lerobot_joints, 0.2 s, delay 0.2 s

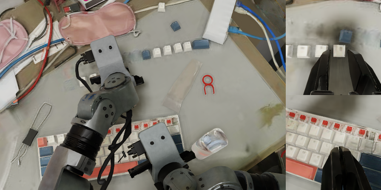R joints -22 -32 49 -39 73 32 -71, 208 -44 42, 67 16 -73, 15 -99 -9, 0. L joints -69 2 -40 46 -78 32 51, 385 -30 16, 57 -8 -82, 0 -100 9, 23. Camera 118 -5 715, 27 -9 -96, -31 -95 0
{"right_j1.pos": -21.9, "right_j2.pos": -32.3, "right_j3.pos": 48.6, "right_j4.pos": -39.5, "right_j5.pos": 73.2, "right_j6.pos": 31.9, "right_j7.pos": -70.6, "right_grip.pos": 0, "left_j1.pos": -69.3, "left_j2.pos": 2.3, "left_j3.pos": -39.6, "left_j4.pos": 45.8, "left_j5.pos": -78.2, "left_j6.pos": 32.0, "left_j7.pos": 51.0, "left_grip.pos": 28}

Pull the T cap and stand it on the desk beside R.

{"right_j1.pos": -22.1, "right_j2.pos": -32.4, "right_j3.pos": 48.6, "right_j4.pos": -39.0, "right_j5.pos": 74.7, "right_j6.pos": 32.7, "right_j7.pos": -71.2, "right_grip.pos": 0, "left_j1.pos": -70.0, "left_j2.pos": 2.8, "left_j3.pos": -37.6, "left_j4.pos": 41.7, "left_j5.pos": -80.4, "left_j6.pos": 34.8, "left_j7.pos": 55.7, "left_grip.pos": 27}
